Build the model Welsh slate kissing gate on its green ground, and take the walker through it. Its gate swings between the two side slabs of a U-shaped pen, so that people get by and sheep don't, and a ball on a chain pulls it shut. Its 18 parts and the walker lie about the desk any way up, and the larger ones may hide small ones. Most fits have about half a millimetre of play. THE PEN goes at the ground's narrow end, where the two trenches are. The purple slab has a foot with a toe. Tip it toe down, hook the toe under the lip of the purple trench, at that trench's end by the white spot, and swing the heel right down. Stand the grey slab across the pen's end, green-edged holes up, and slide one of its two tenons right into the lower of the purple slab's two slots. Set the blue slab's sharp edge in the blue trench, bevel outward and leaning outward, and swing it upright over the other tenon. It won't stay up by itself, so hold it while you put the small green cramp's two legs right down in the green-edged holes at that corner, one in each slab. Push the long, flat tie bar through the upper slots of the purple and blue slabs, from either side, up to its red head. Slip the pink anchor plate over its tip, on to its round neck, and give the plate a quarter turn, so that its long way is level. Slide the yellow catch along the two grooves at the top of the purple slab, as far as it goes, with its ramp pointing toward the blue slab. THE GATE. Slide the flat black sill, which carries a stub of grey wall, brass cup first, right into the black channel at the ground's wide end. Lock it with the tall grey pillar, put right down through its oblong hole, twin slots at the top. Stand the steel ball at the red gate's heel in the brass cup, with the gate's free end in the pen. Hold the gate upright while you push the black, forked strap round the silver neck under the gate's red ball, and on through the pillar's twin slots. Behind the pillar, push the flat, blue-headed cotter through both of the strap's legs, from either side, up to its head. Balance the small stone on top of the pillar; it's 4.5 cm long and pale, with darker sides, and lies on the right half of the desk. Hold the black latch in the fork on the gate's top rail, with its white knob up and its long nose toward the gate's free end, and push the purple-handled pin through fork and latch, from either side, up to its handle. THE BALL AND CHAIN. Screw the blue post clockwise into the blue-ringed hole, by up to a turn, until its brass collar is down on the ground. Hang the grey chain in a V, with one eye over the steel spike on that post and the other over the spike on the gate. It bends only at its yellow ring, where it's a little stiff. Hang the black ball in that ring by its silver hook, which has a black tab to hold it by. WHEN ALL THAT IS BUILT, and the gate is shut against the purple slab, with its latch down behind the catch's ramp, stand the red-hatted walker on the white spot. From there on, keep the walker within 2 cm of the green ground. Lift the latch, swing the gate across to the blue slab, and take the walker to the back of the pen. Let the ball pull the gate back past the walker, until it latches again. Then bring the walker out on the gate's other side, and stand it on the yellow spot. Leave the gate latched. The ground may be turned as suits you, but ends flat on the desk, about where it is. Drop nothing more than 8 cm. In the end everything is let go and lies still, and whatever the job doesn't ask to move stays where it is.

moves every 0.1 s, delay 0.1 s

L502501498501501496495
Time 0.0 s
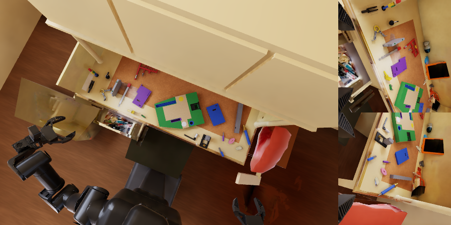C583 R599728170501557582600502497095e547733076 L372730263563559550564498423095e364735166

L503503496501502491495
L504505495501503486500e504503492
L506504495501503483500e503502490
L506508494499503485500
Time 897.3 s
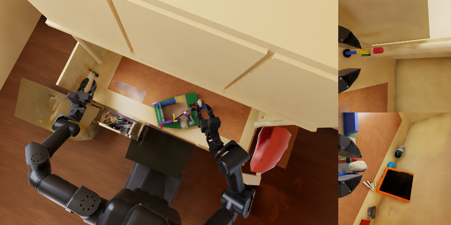C583 R546724285485550585598500518031e581718164 L377760335522525594597506476037e355695211

L496500503499497498500
L497500503
L498500503499498499500
L498500502
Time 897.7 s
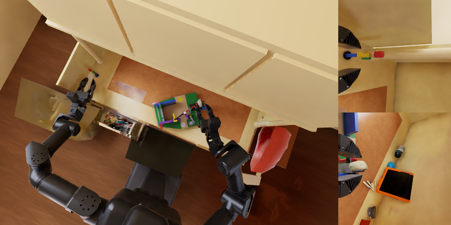C583 R546724285485550585598500518031e581718164 L375761336519526595598504480037e356696211

L500499502
L499500503500500499500
L499500503
L499500503500499499500
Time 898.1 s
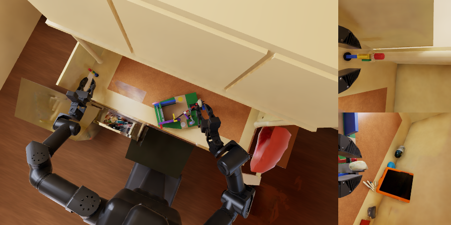C583 R546724285485550585598500518031e581718164 L375761337518527595598502481037e356696212

L499500503
L500500503e500505498
L499500503e500505498
L499503501
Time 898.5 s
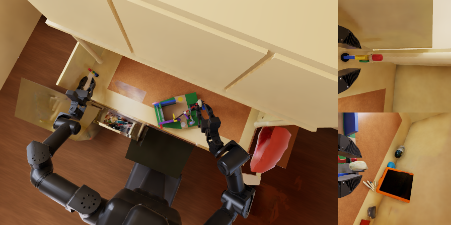C583 R546724285485550585598500518031e581718164 L375761338517526595598501482037e356697212

L499503501499499500500
L500501502
L500501503
L499500503500500499500
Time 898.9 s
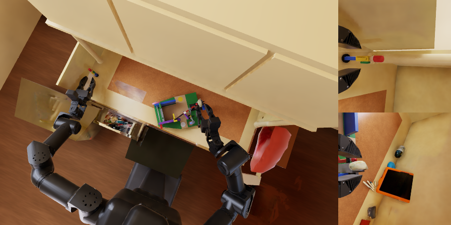C583 R546724285485550585598500518031e581718164 L374762339517527595598501482037e356698212

L499499502
hold
hold
hold
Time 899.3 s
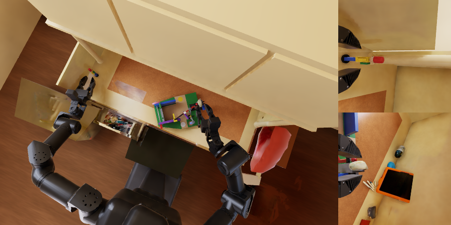C583 R546724285485550585598500518031e581718164 L374762339517527595598501483037e357698213

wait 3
L502502505500499500500
L503503509
L504502510
L501501509500499500500
L502502508
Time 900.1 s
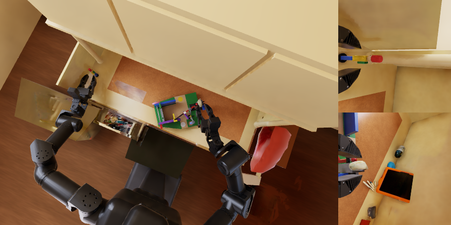C583 R546724285485550585598500518031e581718164 L375763342516527595599500483037e359700214

L501502506
L501501505500499500500
L501501505
L502501506
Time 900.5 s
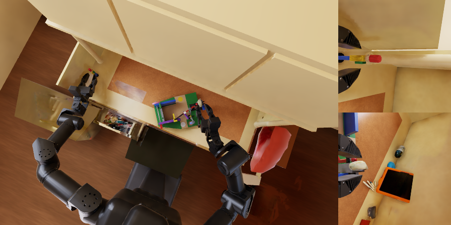C583 R546724285485550585598500518031e581718164 L376764345515527595599500484037e360702216

L501501505500499500500
L500500504
L501501504
L500501504
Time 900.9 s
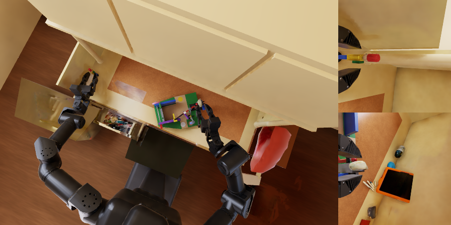C583 R546724285485550585598500518031e581718164 L376764347514527595599500485037e361703217

L501501503
L500500503
L501501503
L500501503
